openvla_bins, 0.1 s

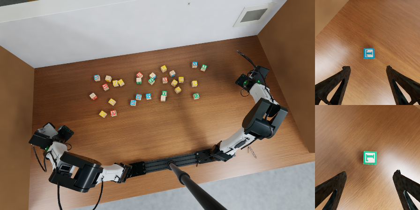R 552 -134 965, 35 -18 92, 78 59 -18, 80. L -544 166 880, -39 -14 91, 68 -70 19, 80. Camera 952, 0 -28 -96

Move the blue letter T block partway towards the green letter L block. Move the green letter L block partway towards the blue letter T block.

128 128 128 128 128 128 200 128 128 128 128 128 128 198
